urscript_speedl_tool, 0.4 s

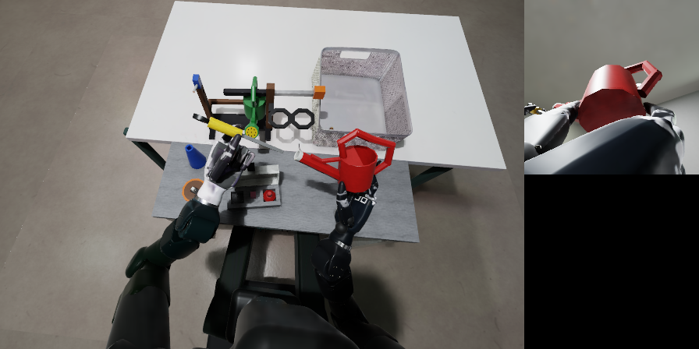R 198 464 173, -22 -80 56, 87 10 49, 69, tips -15 66 176, -16 150 183, -23 96 122, -42 99 120, -60 102 115. L -44 368 228, 49 -85 19, 11 27 96, 17, tips -4 103 167, -6 142 178, 4 105 117, 24 109 118, 42 111 116. Camera 717, -1 93 36, 100 1 0

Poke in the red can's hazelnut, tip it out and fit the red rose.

speedl(in_tool([0.004, -0.001, 0.000, 0.00, 0.02, 0.00]), a=5) # right
rq_move(193) # right
set_thumb([0.000, 0.000, 0.000]) # right
set_index([0.000, 0.000, 0.000]) # right
set_middle([0.000, 0.000, 0.000]) # right
set_ring([0.000, 0.000, 0.000]) # right
set_little([0.000, 0.000, 0.000]) # right
speedl(in_tool([0.021, 0.000, 0.018, -0.02, 0.04, -0.06]), a=5) # left
rq_move(255) # left
set_thumb([0.000, 0.000, 0.000]) # left
set_index([0.000, 0.000, 0.000]) # left
set_middle([0.000, 0.000, 0.000]) # left
set_ring([0.000, 0.000, 0.000]) # left
set_little([0.000, 0.000, 0.000]) # left
